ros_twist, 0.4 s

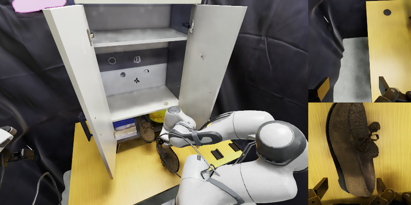R 355 -359 122, 9 2 -100, 9 100 3, 88. L 343 359 379, 45 0 -89, 0 -100 0, 88. Camera -163 -66 940, 75 -29 -60, -36 -93 0

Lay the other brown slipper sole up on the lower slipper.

right_twist: {linear: {x: -0.016, y: -0.016, z: -0.017}, angular: {x: 0.24, y: -0.01, z: 0.01}}
right_gripper: {position: 0.088}
left_twist: {linear: {x: 0.000, y: 0.000, z: 0.000}, angular: {x: 0.00, y: 0.00, z: 0.00}}
left_gripper: {position: 0.088}
